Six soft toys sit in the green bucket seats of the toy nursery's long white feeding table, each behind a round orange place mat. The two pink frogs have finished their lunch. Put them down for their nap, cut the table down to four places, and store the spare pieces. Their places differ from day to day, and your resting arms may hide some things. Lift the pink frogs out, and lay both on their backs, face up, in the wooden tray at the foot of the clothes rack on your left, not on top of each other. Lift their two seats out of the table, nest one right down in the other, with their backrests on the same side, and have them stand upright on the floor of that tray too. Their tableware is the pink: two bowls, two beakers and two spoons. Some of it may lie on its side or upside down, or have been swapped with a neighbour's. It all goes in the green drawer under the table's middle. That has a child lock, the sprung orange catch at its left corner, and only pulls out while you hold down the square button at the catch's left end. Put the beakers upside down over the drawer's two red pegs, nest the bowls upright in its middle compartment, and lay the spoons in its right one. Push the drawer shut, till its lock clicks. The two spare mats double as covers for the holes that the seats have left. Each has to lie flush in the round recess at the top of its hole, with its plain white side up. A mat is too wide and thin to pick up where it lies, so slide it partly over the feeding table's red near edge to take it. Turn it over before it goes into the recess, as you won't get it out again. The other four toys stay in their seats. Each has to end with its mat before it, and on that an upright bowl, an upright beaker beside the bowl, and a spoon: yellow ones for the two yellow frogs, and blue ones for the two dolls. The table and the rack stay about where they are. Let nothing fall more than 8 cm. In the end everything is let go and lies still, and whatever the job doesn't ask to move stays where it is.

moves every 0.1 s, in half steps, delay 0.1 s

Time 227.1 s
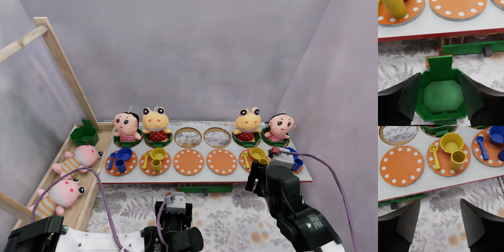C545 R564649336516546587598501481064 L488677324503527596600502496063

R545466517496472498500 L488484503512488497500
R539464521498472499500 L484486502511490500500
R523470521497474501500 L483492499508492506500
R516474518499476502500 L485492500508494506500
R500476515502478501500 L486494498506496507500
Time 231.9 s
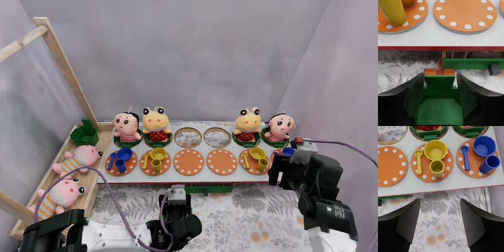C545 R578644340507550586600499492064 L488680334498522598600499503050

L500500500500498500460
L500500500500498500460
L500500500500498500460
hold
hold
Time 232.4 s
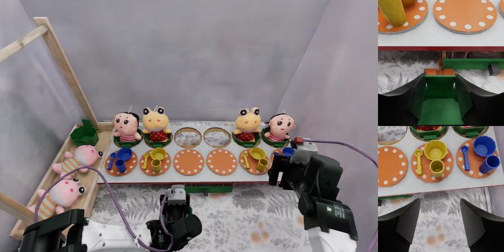C545 R578644340507550586600499492064 L488680334497522598600499503046

hold
hold
hold
hold
hold
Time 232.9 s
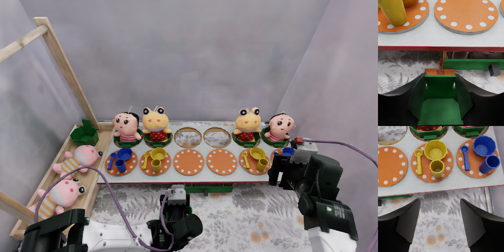C545 R578644340507550586600499492064 L488680334496522598600499504046

L498466499
L496434498
L466394494
L435356489502504495490
L395336485503504493490
L367340485504504495490
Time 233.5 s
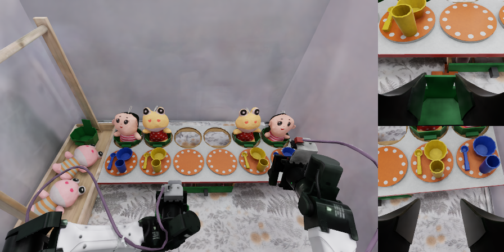C545 R578644340507550586600499492064 L483668333497522597600499503046

L346370492501506507490
L340400497497508516490
L346422513496512520490
L359432523496514520490
L391450529496518520490
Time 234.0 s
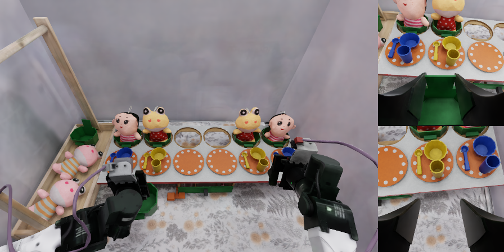C545 R578644340507550586600499492064 L453641334495519598599491507046

L424462530496522518490
L449464532498526514490
L457458538500528509490
L450446550507528503490
L444438558511528500490
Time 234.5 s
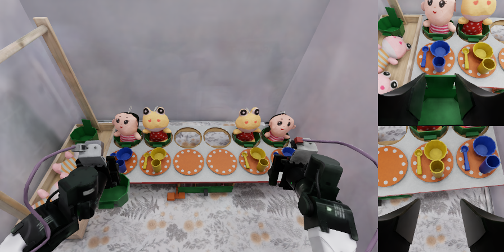C545 R578644340507550586600499492064 L431638341492527596600500508046

L438438577515530500490
L438434591517534501490
L448442604521536503490
L457438608524538504490
L468432602533538506490
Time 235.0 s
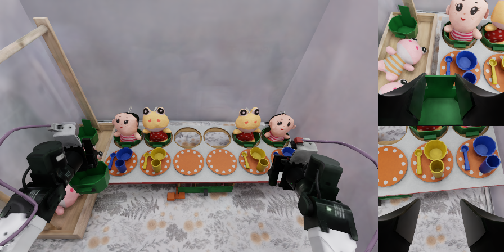C545 R578644340507550586600499492064 L409640355492536593600497509046

L469420596538534508490
L457416608542530510490
L443424619538526512490
L427438641537524514490
L416450651537524516490
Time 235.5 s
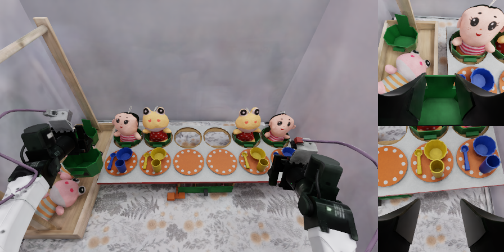C545 R578644340507550586600499492064 L397644373502536593600492501046

L414458657537524516490
L415460659538522517490
L419462659538522519490
L422466658538520519490
L424468652537520521490
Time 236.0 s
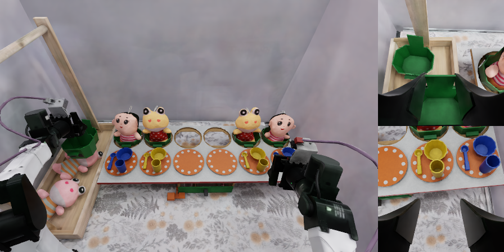C545 R578644340507550586600499492064 L378655402506535593599490497046

L423472645535518520490
L441468625533516519490
L457464608531516518490
L484460580528514517490
L499466567521514516490
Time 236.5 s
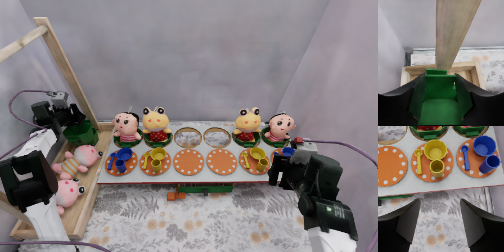C545 R578644340507550586600499492064 L364663427508529595600492494046

L508466541518512514490
L511466525516512514490
L515466511512510512490
L516464509512510512490
L516464509512510512490
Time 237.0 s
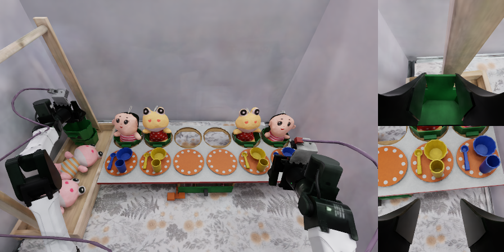C545 R578644340507550586600499492064 L361664433508526596600494493046

L516464509512510512490
L514464508513510510490
L514464508512508507490
L509466508513506506490
L504468506511504505490
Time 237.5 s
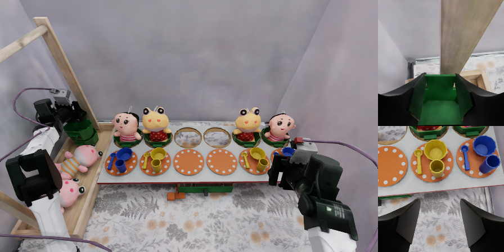C545 R578644340507550586600499492064 L363663433511525596599497490046

L500470504509502504490
L497476503507500503490
L496482500
L496488498
L497492497
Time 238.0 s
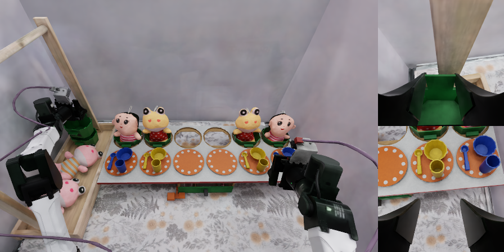C545 R578644340507550586600499492064 L364660434512521597599500488046

L497496497
L497496497
L497496497
L497496497
L497498497
L499496497
L499498497
L499498497
L499498497
L499498497
L499498497
L499512497
L499528497
L499540497
L497548501
L497544501
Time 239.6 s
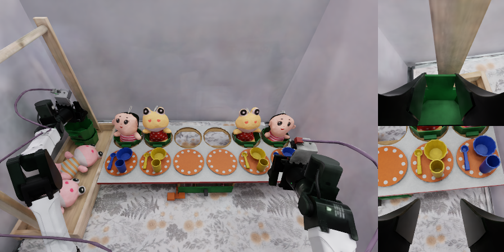C545 R578644340507550586600499492064 L364664434512522597599499488046

L495542502
L495544502
L497548503
L498540504
L498536504
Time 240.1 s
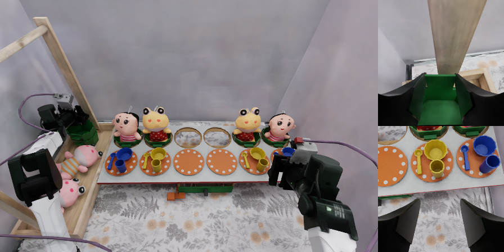C545 R578644340507550586600499492064 L364668433512521597599500488046

L497532503
L497532503
L497534503
L499534502
L499532502
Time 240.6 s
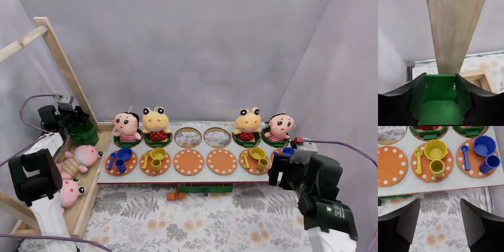C545 R578644340507550586600499492064 L364668433512519597599501488046

L499532502495500498490
L499530502495500498490
L499524502
L500512500
hold
